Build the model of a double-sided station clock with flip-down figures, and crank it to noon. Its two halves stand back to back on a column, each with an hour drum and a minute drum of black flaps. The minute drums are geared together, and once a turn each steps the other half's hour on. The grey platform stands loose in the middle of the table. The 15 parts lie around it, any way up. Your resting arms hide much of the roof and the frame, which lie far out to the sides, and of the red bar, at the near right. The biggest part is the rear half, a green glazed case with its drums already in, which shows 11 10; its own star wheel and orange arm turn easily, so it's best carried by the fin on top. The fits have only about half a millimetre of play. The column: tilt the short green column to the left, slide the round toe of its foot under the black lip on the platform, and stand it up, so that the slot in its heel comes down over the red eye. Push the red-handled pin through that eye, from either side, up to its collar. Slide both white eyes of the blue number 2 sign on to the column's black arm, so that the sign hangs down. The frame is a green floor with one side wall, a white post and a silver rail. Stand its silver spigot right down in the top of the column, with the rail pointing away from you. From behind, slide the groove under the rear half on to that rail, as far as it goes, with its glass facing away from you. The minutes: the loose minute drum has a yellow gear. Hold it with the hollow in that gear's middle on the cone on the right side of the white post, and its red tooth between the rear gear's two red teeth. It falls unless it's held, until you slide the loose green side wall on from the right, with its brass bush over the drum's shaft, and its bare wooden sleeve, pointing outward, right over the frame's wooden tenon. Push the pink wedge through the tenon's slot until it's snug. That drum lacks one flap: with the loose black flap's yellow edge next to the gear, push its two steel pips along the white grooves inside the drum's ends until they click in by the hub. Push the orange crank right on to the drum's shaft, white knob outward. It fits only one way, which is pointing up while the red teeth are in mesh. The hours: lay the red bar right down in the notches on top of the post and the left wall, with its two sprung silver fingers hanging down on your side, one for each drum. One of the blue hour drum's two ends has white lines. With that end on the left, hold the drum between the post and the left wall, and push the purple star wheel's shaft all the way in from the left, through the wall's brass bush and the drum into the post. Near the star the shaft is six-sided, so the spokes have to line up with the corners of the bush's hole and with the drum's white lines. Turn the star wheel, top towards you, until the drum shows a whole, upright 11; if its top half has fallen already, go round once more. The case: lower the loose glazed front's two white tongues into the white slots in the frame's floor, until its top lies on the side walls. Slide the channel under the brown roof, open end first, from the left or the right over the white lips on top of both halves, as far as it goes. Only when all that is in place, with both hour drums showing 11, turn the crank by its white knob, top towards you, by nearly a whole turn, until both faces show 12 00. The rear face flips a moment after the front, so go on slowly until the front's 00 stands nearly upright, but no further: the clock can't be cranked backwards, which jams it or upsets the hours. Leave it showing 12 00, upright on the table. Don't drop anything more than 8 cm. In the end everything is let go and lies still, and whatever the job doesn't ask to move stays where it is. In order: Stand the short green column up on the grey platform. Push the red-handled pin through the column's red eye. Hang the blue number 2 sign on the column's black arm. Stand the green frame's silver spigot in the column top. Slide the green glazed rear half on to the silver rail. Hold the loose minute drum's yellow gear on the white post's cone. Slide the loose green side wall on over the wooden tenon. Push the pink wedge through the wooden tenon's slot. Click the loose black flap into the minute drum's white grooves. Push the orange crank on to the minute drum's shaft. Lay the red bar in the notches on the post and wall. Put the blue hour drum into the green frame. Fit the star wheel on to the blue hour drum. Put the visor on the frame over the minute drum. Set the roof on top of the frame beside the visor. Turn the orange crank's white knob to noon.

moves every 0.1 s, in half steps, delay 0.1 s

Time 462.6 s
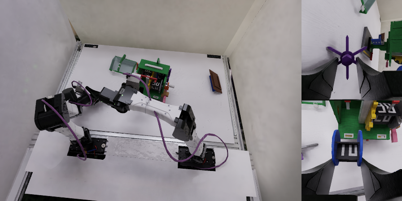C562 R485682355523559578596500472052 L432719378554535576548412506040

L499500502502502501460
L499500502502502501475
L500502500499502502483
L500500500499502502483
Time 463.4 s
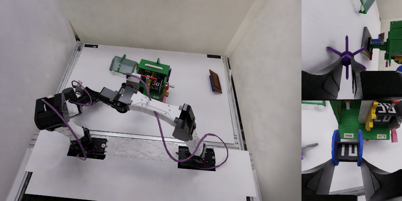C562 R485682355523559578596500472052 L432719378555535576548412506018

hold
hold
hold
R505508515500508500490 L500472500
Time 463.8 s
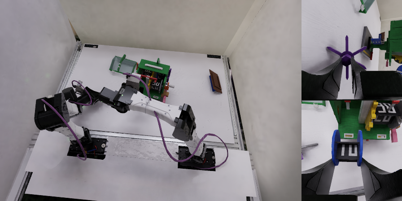C562 R485682355523559578596500472052 L432719378555535576548413505018

R509516529500514500490 L502444501499500497490
R512518543500516500490 L519422513491506488490
R518518549499516497490 L535414527485512477490
R519512535499512497490 L536448519479512475490
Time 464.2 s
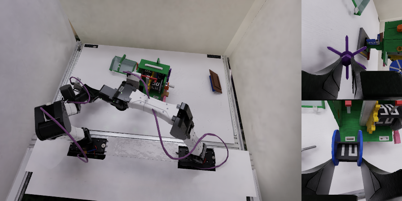C562 R485683359526559577595501468052 L432711380555534576550413503018

R512502519499506497490 L548464515468514465490
R508500503 L554466515460518458490
R504500499 L565450527457522453490
R505504498 L571434534460524452490
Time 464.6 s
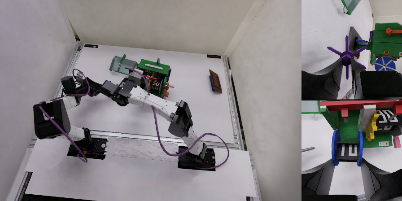C562 R486684363529559576593501464052 L438705385564536568541409510018

R505504498 L551450516469518461490
R505504498 L547456511469516461490
R503504497 L542462509469516463490
L546458514470518464490
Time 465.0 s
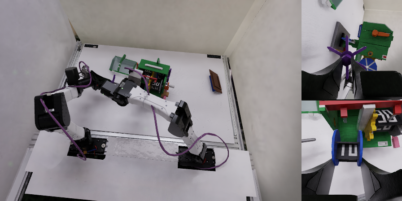C562 R487684363529559575593500464052 L445698390574534558529406518018

L536464511479514471490
L530466505480514474490
L525470502481512476490
L524470509483512477490
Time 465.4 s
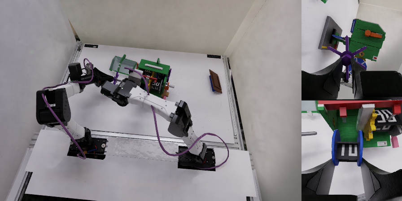C562 R487684363530559575593499464052 L450694392580532552521406525018

L523472506485512477490
L522474504484510479490
L520474503486510480490
L520472503488510481490
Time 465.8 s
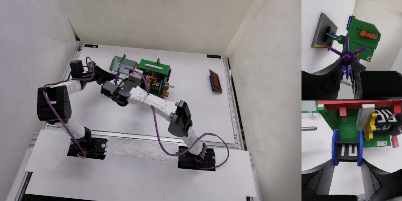C562 R487684363530559575593499464052 L453692394583530548516406530018

L520474503488512481490
L515480501491510484490
L511482500494508487490
L507484498496508488490
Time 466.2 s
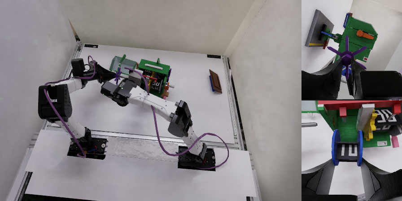C562 R487684363530559575593499464052 L455690395585528545513407533018

L507484498498506489490
L507484498498506489490
L507486498497506490490
L507488498499506491490
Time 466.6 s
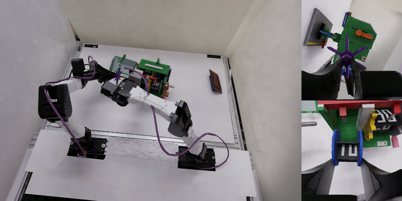C562 R487684363530559575593499464052 L455690395585527544512407535018

L504492499500504494490
L502494501
L500496500
hold
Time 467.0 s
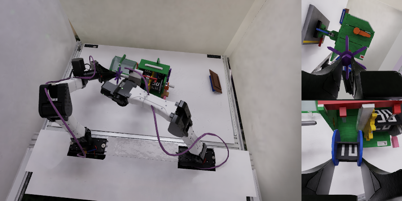C562 R487684363530559575593499464052 L456688394587524542509407535018

hold
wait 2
R501498504501500503490
R501496509
R500496511
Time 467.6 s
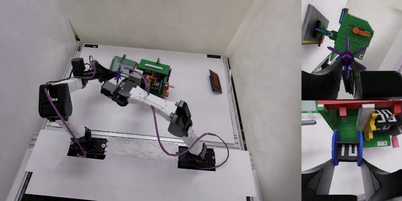C562 R487684363530559575593499464052 L456688395587524542509406534018

R502496513
R503496516
R505496517
R504496512
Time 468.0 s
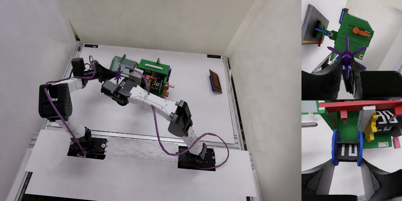C562 R487684364530559575593501463052 L456688395587524542509406534018

R502496507
R501498504
R499498504
R501498503
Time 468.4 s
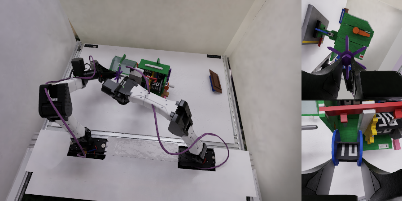C562 R487684365530559575593501463052 L456688395587524542509406534018

hold
hold
hold
hold
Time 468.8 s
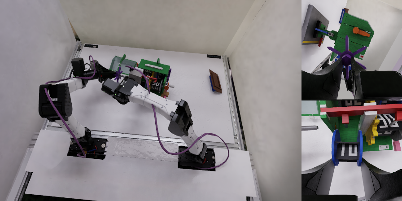C562 R487684366529558576593500464052 L456688394587524542509406534018

R501496498
R501494498
R501494498
R501494498
R501494498
R501494498
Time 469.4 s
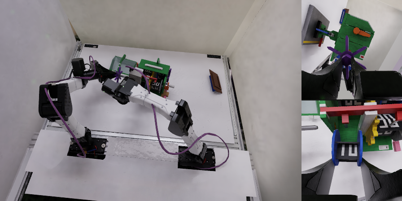C562 R487684366529558576593500464052 L456688394587524543509407534018

R501494498
R501496498
hold
hold
hold
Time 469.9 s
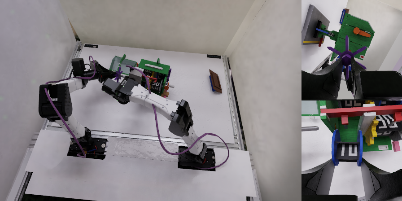C562 R487684366529558576593500464052 L456688394587524543509407535018

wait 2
R496504501
R493504502
R496504505498496499490
R497504508498492499490
R501504509500488500490
R503502510500488500490
R498496512501488503490
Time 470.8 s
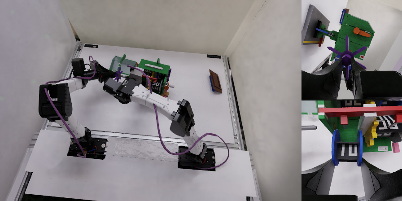C562 R488685366528559576594499466052 L456688394587524543509407535018

R494494517503490503490
R495498519504492501490
R496498522506494502490
R494500521505496504490
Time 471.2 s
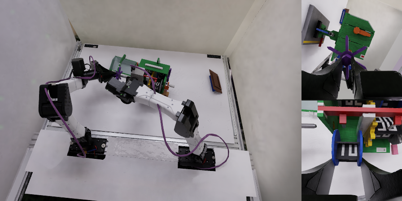C562 R489684366524560576596498471052 L456688394587524543509407535018

R494500521505498504490
R494500521505500504490
R494500523508500503490
R494500523508502503490
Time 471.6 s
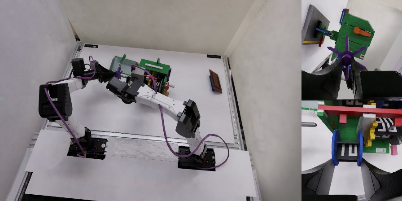C562 R489684365522561576596498473052 L456688394587524543509407535018

R500500500500500500490
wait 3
R497500501502504501490
R493500502502506501490
R490498503502508501490
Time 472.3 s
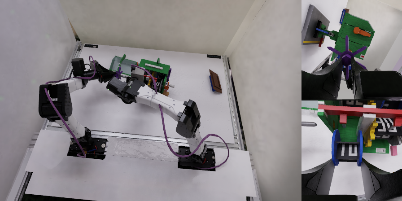C562 R489684365522561576596498473052 L456688394587524543509407535018

R488498504502510501490
R485506505503512499490
R488514504502512494490
R490518503503512492490
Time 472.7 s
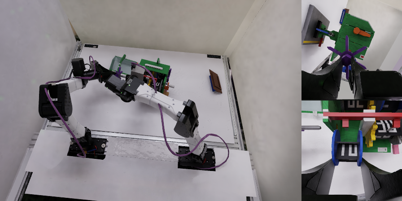C562 R488681366522562575595502470052 L456688394587524543509407535018

R490516503503512492490
R496514505505506493490
R500512506505500493490
R502512507504494495490
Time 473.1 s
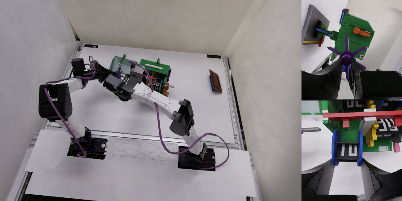C562 R487682367526562574594502466052 L456688394587524543509407534018

R504510508504492495490
R505496510505492498490
R504484512506492500490
R504486512506492500490
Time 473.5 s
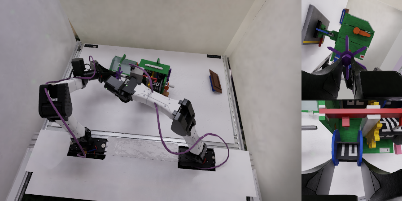C562 R488685367525561575595500468052 L456688394587524543509407534018

R505492510503492497490
R502496505503492497490
R501496503501494496490
hold
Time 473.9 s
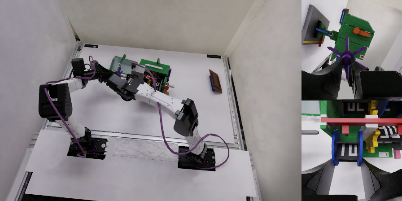C562 R489684369523560576595501470052 L456688394587524543509407534018

R497496497
R497496497
R497496497
R497496497
